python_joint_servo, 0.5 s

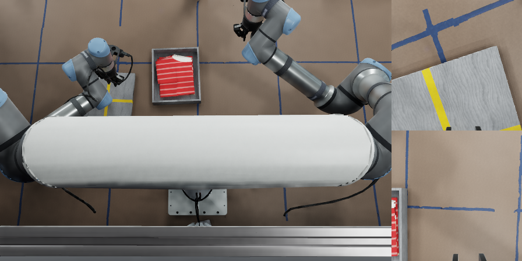R joints 55 -45 101 -115 125 43, 568 -214 302, -1 0 -100, 3 -100 0, 27. L joints -47 -105 -103 -93 -122 -30, 460 392 94, -7 6 -100, -37 -93 -3, 31. Camera -155 -6 1602, 25 1 -97, -1 -100 -1
right.servo_j([0.964, -0.792, 1.769, -2.004, 2.178, 0.756])
right.gripper.move(0.027)
left.servo_j([-0.815, -1.827, -1.791, -1.615, -2.121, -0.524])
left.gripper.move(0.031)

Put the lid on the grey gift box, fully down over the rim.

left.servo_j([-0.774, -1.602, -1.926, -1.822, -2.084, -0.913])
